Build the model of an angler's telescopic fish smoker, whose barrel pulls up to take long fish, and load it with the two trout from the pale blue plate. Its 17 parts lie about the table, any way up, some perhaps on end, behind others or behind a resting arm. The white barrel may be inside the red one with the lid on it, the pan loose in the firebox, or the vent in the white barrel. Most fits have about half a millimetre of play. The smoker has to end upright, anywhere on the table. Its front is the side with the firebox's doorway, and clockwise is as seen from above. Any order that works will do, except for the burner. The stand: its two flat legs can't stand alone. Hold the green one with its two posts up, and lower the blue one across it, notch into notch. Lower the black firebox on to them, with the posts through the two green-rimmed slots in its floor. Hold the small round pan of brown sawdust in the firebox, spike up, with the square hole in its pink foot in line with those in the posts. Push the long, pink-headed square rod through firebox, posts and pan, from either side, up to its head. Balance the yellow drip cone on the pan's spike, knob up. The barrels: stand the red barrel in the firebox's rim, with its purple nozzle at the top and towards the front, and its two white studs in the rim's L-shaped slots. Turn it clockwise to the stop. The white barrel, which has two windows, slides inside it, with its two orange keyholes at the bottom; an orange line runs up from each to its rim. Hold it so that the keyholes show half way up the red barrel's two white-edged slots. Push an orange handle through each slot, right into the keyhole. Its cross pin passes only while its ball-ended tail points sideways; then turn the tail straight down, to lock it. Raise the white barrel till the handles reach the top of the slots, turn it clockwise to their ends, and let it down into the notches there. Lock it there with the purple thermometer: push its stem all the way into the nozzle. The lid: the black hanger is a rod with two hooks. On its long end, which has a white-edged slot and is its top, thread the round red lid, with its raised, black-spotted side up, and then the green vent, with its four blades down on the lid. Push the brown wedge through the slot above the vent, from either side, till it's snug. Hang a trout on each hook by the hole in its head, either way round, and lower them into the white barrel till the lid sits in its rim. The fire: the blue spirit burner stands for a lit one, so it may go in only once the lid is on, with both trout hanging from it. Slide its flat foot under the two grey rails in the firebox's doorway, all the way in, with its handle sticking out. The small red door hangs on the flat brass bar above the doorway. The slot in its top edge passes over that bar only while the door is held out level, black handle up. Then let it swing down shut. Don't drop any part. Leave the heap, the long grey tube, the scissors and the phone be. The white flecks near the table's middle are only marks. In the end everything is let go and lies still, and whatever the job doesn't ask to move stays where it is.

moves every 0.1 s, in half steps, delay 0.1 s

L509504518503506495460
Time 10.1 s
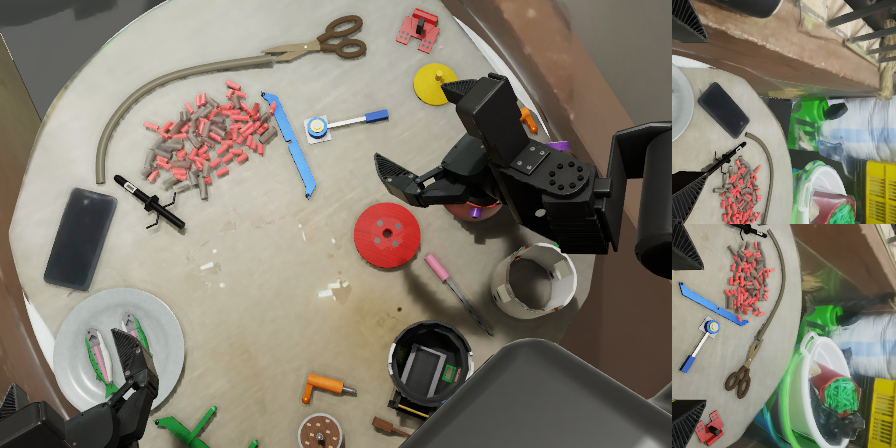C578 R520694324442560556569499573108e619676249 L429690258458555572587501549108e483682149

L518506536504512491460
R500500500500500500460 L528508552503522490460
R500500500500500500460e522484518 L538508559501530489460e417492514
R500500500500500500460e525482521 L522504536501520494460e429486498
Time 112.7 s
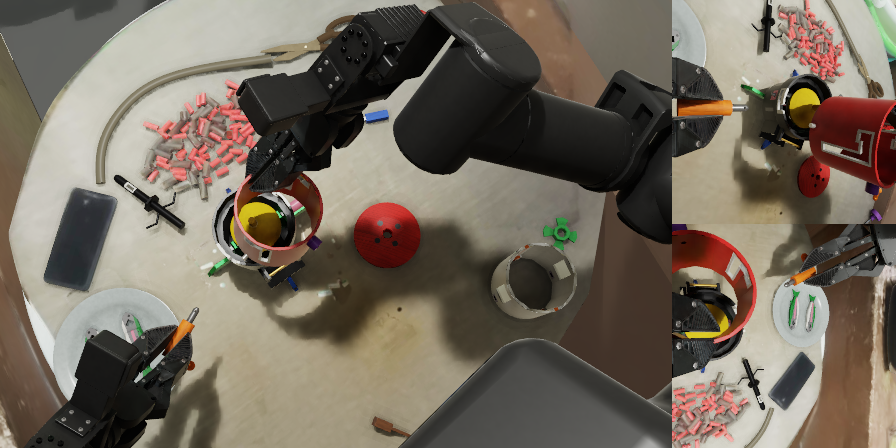C578 R474698304449580468443497582007e583670298 L454716262531577556587500451015e419626153

R462502499507478490494
R462512505507472486494
R468506506504482491494
R480512508503490495494e477472524
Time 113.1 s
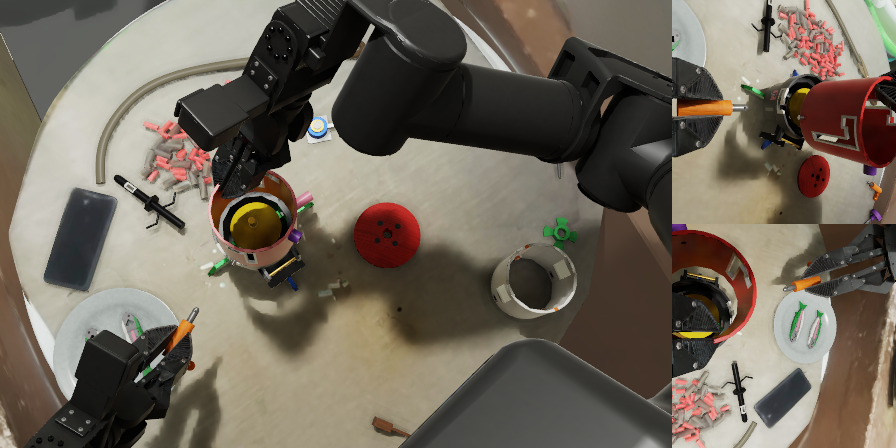C578 R466700303461584464431498572007e572664305 L454716262531577556587500451015e419626153

R487522507503490495494e485474521
R493522514504492493494
R495516511503494495494
R494512504501494498494
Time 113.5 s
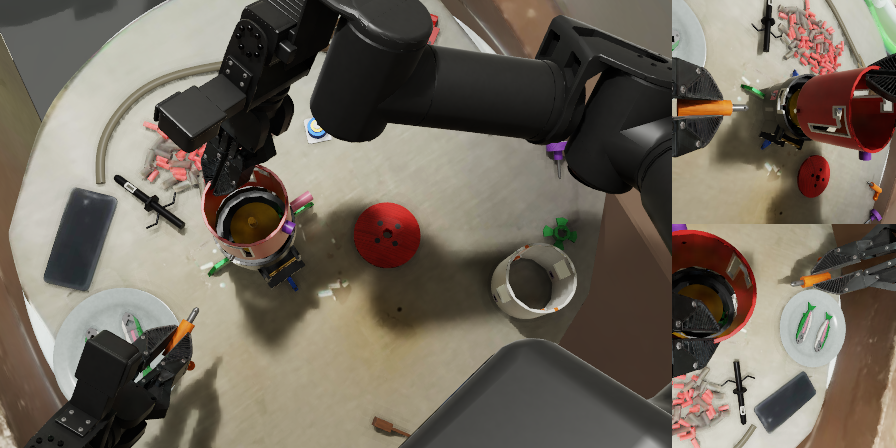C578 R465704305466587464427500568007e569661307 L454716262531577556587500451015e419626153

R496510503
R499512502e501492507
R498512499e503492508
R503514504
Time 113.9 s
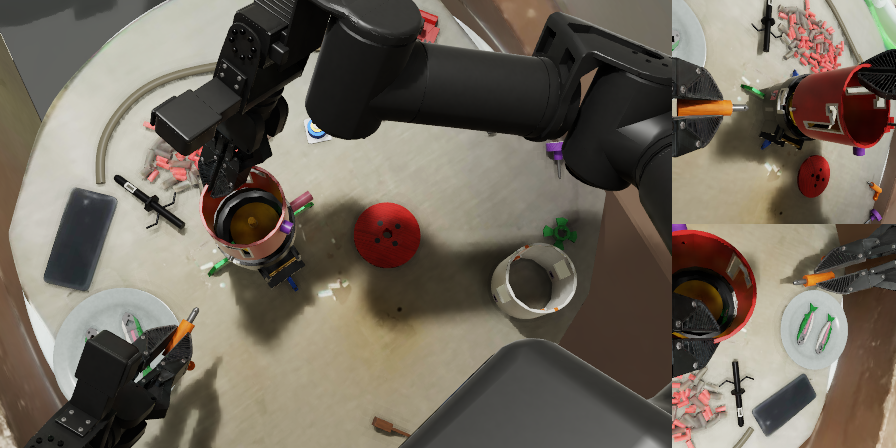C578 R464706305466586463426500567007e568660308 L454716262531577556587500451015e419626153

R501510503
R504506502
R502504501
hold
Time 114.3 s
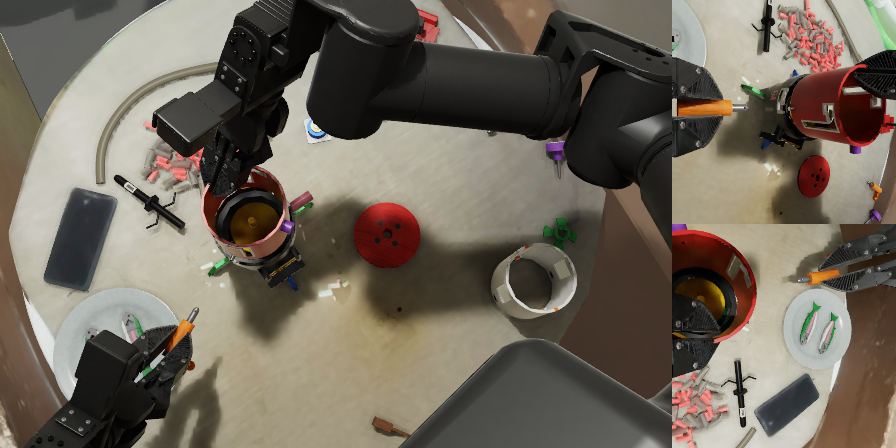C578 R464707305466587463426499567007e569660308 L454716262531577556587500451015e419626153

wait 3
R503504499501506498494
R504508500502510496494
R504508497501506498494
R501508498
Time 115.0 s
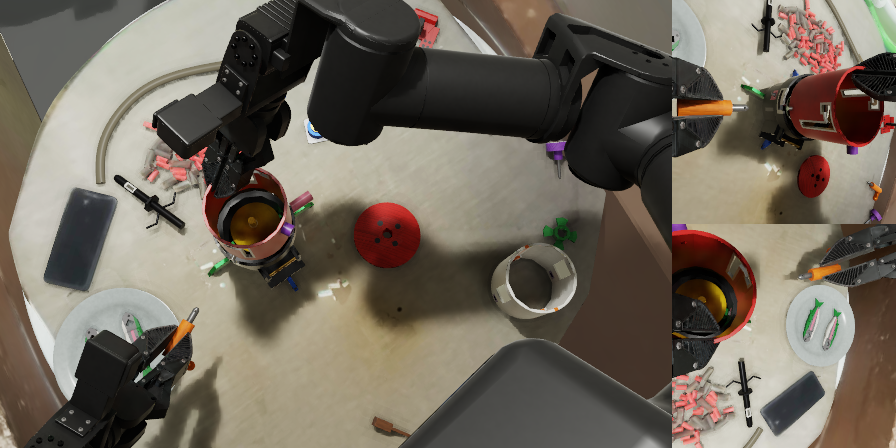C578 R465708305466587465429500570007e569661307 L454716262531577556587500451015e419626153

R501510498
R500510500
R500510500
R499510502
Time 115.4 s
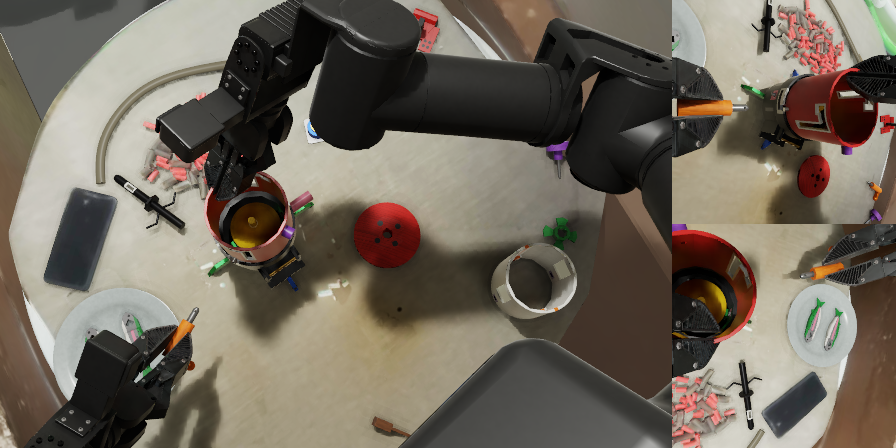C578 R465710305466587465429500571007e569662307 L454716262531577556587500451015e419626153

R500512500
R500514500
R500510500
R501510498
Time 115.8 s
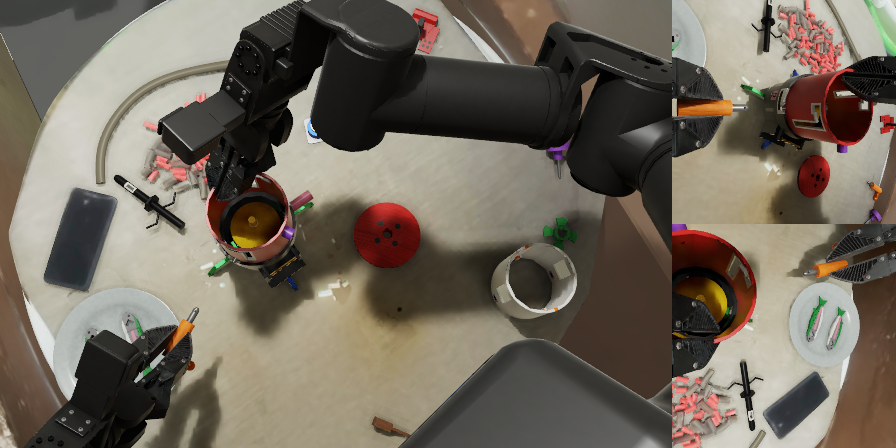C578 R465712306465587465429500571007e570662306 L454716262531577556587500451015e419626153

R501514498
R501512498
R498506499
R498502499
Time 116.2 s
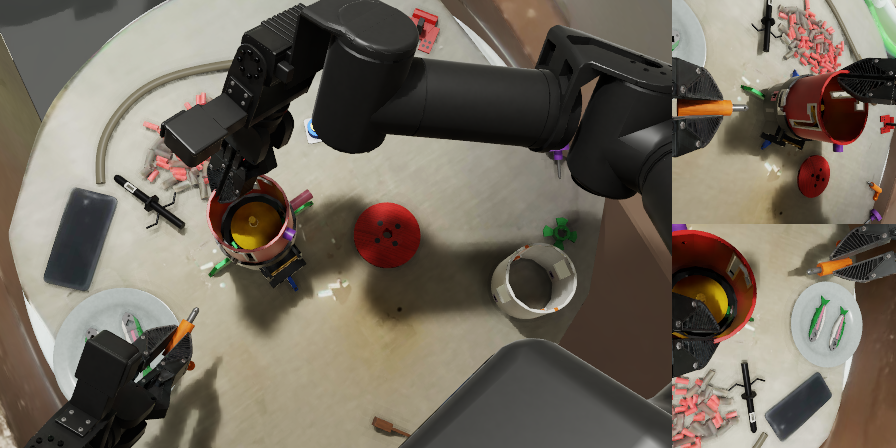C578 R465714306466587465429500571007e570663306 L454716262531577556587500451015e419626153

hold
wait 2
R502500501500510500494
R504500504500520500494
R506500505500522500494
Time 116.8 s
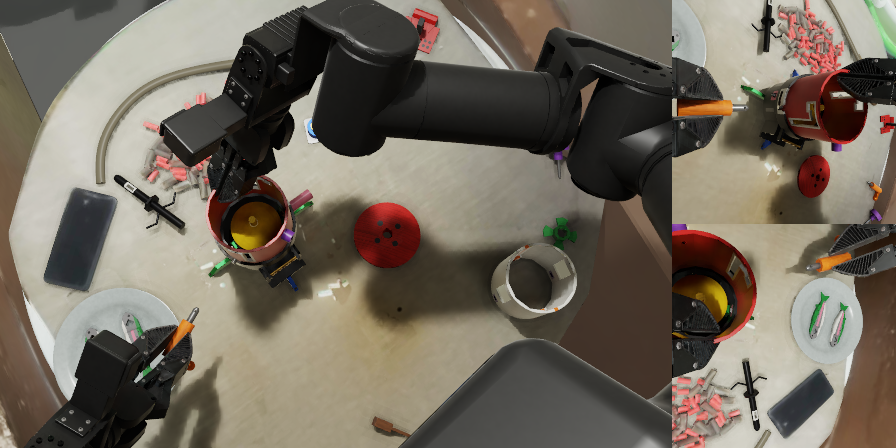C578 R465714306463587468434500576007e570664305 L454716262531577556587500451015e419626153

R508500506500522500494
R509500504500522500494
R507500504500522500494
R507500504500522500494
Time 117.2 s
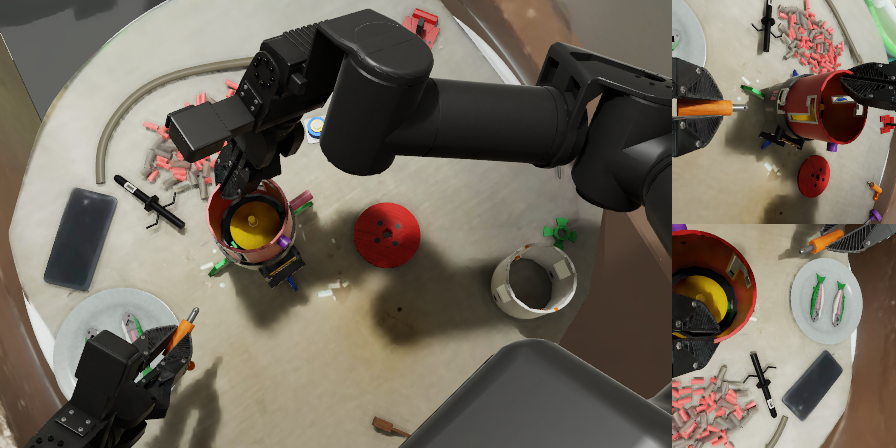C578 R467714308458588475449500586007e572667302 L454716262531577556587500451015e419626153

R507500504500522500494
R509500504500522500494
R509500504499522502494
R508500502499522502494
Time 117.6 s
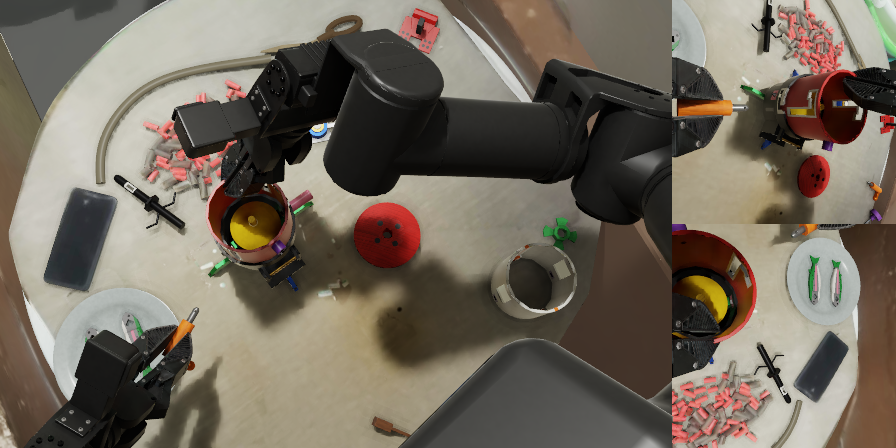C578 R468714309455587482464500593007e572669300 L454716262531577556587500451015e419626153

R508500502500522500494
R508500502500522500494
R508500502500522500494
R506500501500512500494
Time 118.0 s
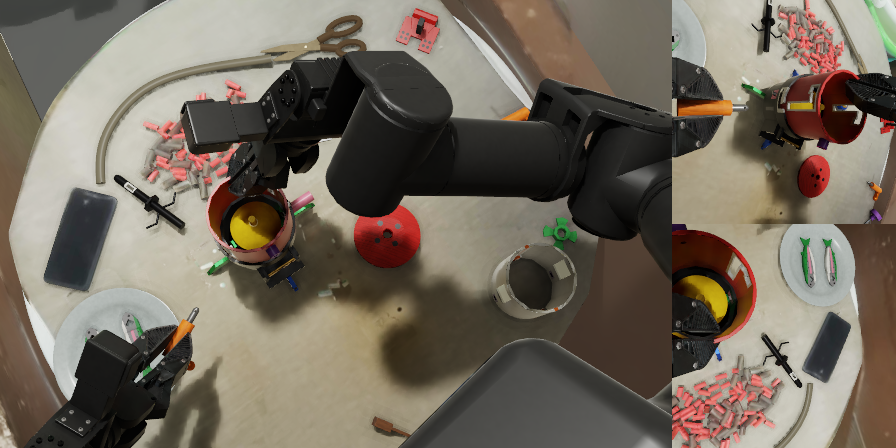C578 R470714309453588489478500598007e572672297 L454716262531577556587500451015e419626153

Re499510488
Re498508490
hold
hold
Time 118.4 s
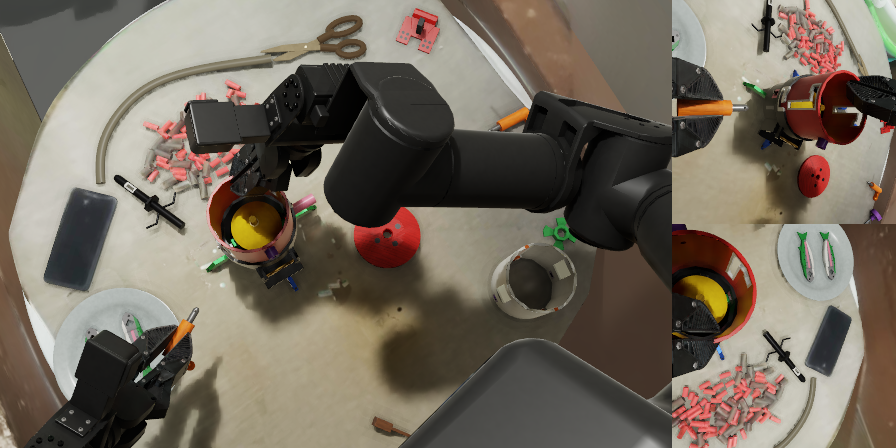C578 R470714309453587490478500598007e571673295 L454716262531577556587500451015e419626153

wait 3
R498500499499500502514
R498500499500500500509
R500500500500500500507
hold
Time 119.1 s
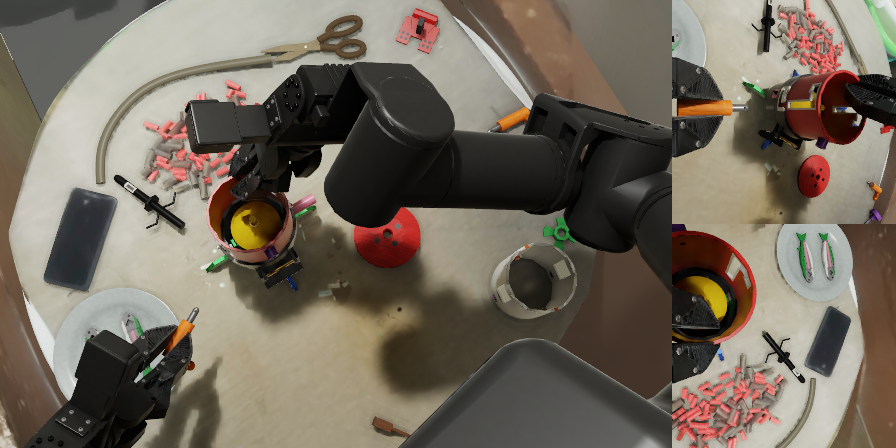C578 R470714309452587490478500598015e571673295 L454716262531577556587500451015e419626153

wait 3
R500484500
R500468500
R508450506502500505500
R517440511504502511500
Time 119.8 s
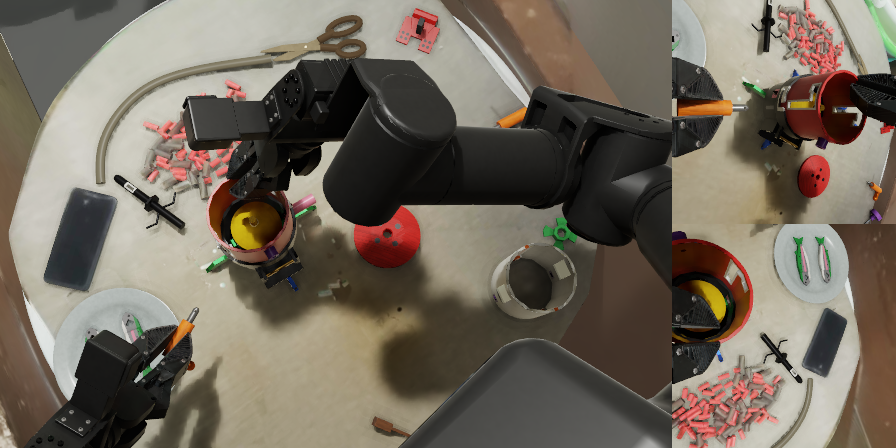C578 R471709309451587489478500598015e574673295 L454716262531577556587500451015e419626153

R540450513504506522540
R557466511507510530540
R574498499504518527540e602566377
R577516485504522524540e593562345
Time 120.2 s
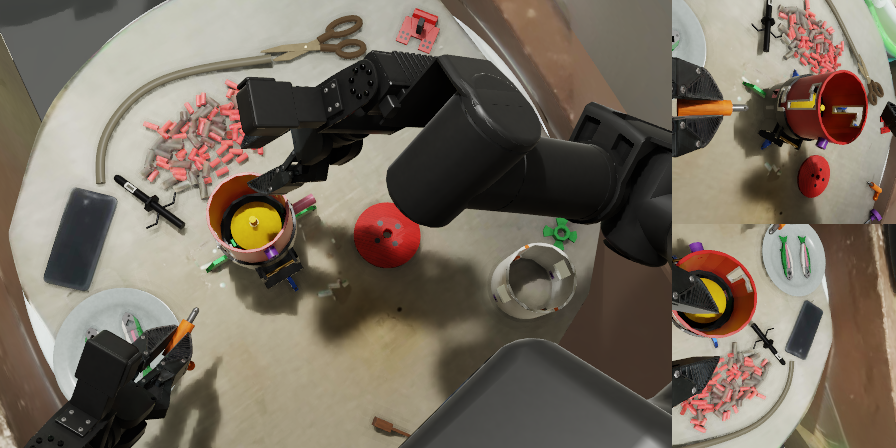C578 R481700312433575500488489599059e587679283 L454716262531577556587500451015e419626153

R549522478497514514540
R549526478496518509540
R552526477501524512529
R548530470498520508517
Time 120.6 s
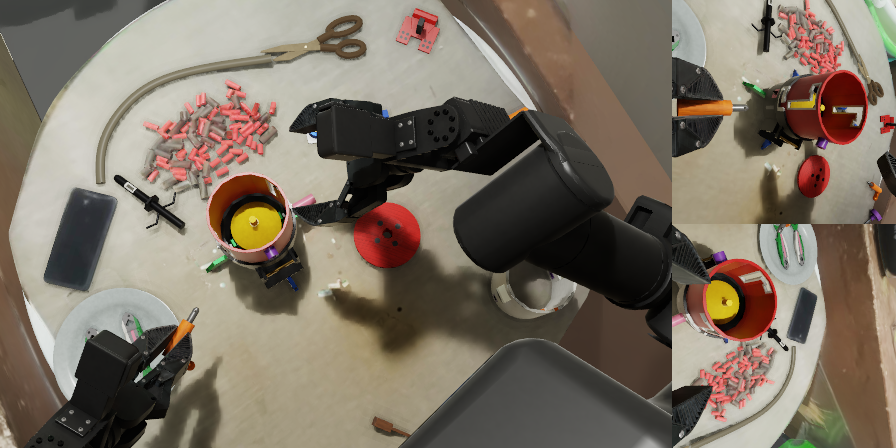C578 R491704307428568510502488599104e599684259 L454716262531577556587500451015e419626153

R551534470497522505507
R555532471500530504500
R547534468495524502500
R546530467495524502500
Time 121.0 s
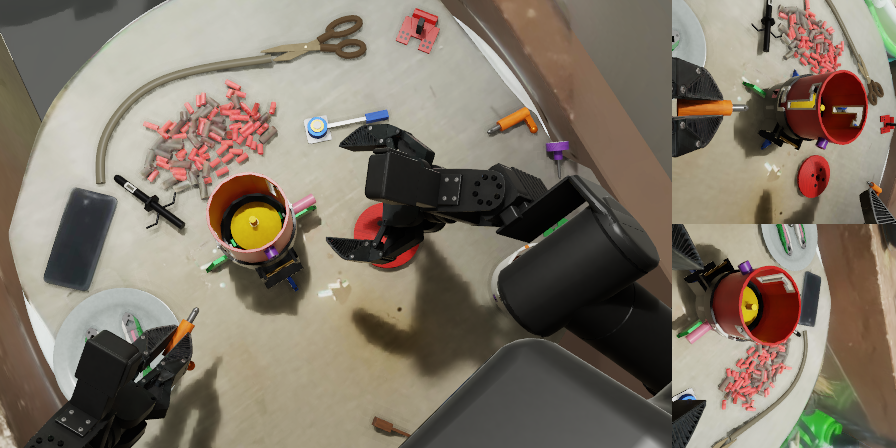C578 R499709303428566521518489598109e606682238 L454716262531577556587500451015e419626153

R555532471498530504500e542454398
R541528471495522502500e542460438
R547528472494524499500
R555524476497532501500
